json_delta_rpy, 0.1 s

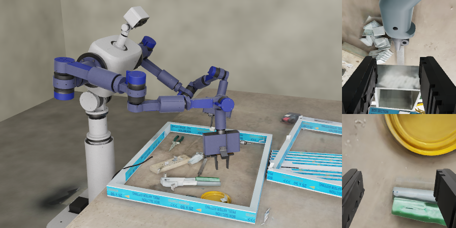R 736 -262 134, 10 -7 -99, -88 -47 -5, 39. L 596 135 143, -6 -46 -88, 99 5 -10, 23. Base. Camera 1030 -1623 871, -34 88 -34, 93 36 0

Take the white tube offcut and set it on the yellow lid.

{"right": {"position": {"x": -0.2, "y": -0.8, "z": 0.0}, "grip": 0.47}, "left": {"position": {"x": 7.8, "y": -38.6, "z": 1.1}, "rotation": {"roll": 0.6, "pitch": -0.6, "yaw": -0.6}, "grip": 0.22}}
